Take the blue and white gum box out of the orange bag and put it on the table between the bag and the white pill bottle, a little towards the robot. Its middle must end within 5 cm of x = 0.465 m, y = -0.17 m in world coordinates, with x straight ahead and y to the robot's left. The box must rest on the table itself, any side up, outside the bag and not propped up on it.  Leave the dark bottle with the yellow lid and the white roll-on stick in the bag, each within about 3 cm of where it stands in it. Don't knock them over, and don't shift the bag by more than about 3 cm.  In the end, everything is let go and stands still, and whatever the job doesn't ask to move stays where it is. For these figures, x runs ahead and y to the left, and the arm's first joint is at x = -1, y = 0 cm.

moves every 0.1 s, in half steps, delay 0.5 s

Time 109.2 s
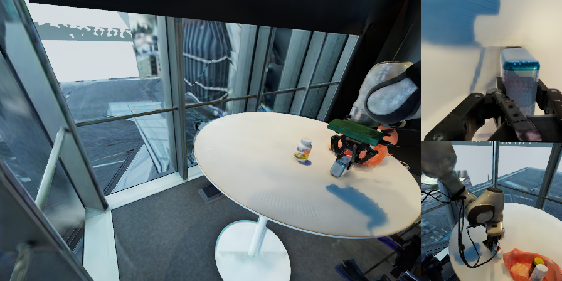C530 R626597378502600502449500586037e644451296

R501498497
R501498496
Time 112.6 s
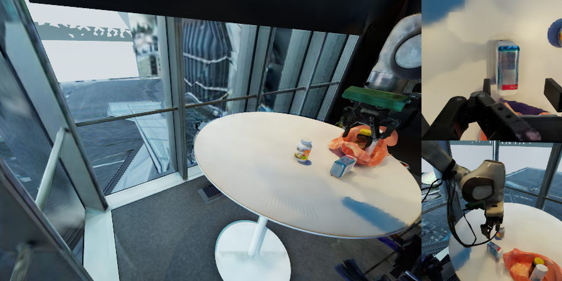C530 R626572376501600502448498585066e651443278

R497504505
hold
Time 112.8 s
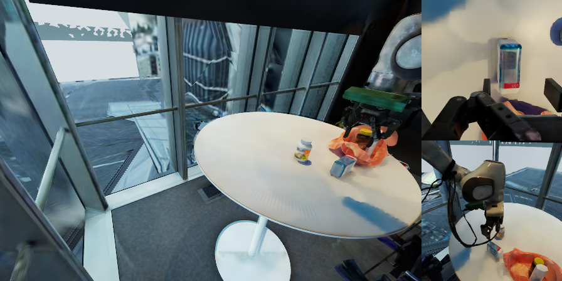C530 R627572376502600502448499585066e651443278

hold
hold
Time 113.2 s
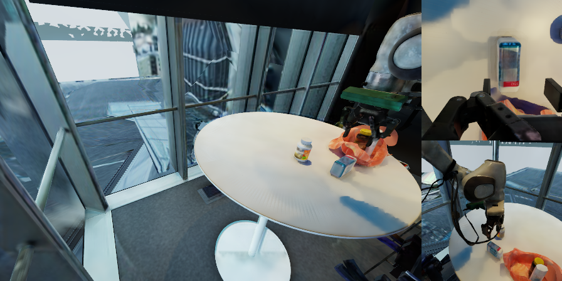C530 R626572377503600502449500586066e651444279

hold
hold
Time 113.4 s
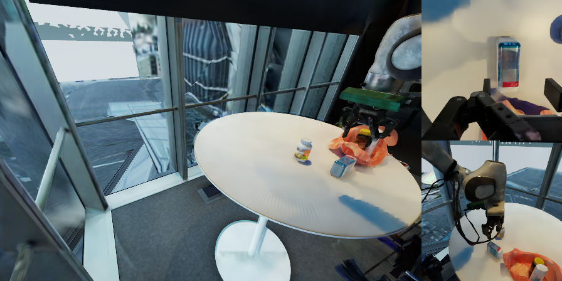C530 R626572377503600502449500586066e650444280

hold
hold
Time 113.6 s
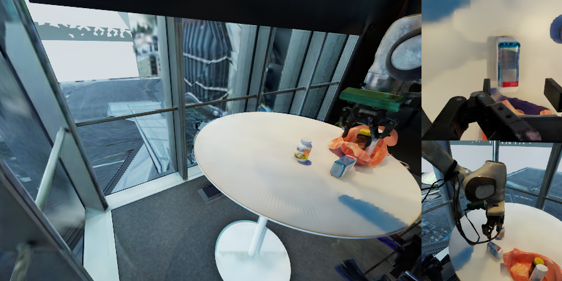C530 R626572378503600502449500586066e650444280

hold
hold
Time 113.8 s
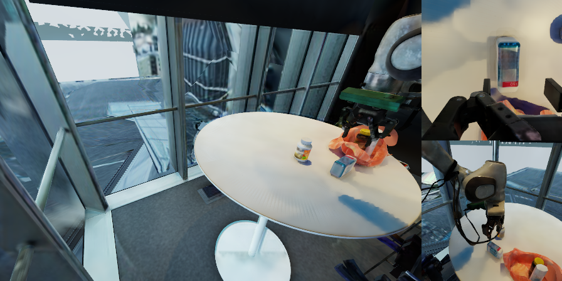C530 R626572378503600502449500586066e650444280

hold
hold
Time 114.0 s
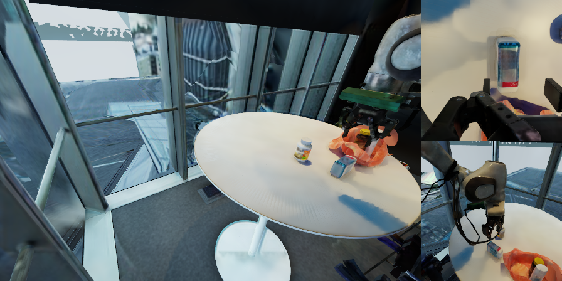C530 R626572378503600502449500586066e650444280

hold
hold
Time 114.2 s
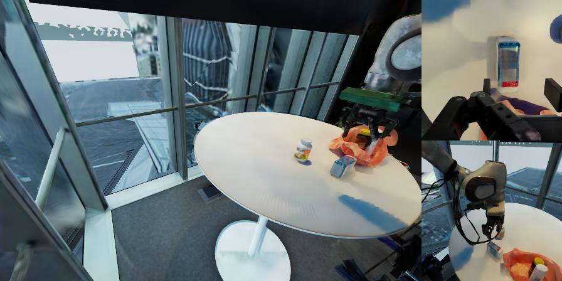C530 R626572378503600502449500586066e650444280

done
